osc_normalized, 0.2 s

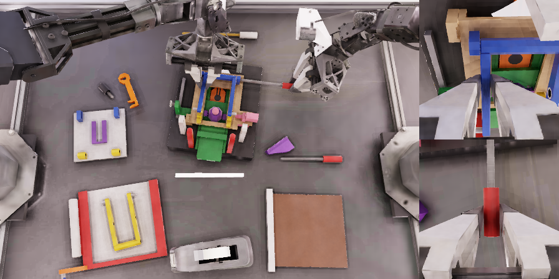R 189 -192 58, -20 55 -81, 93 -15 -33, 13. L 189 12 71, -29 2 -96, -15 -99 3, 8. Camera -161 14 798, 30 -2 -96, -1 -100 1

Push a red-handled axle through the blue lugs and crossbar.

[0.005, 0.034, 0.007, 0.009, -0.001, -0.009, 1.00, 0.000, 0.000, 0.000, 0.000, 0.000, 0.000, 1.00]
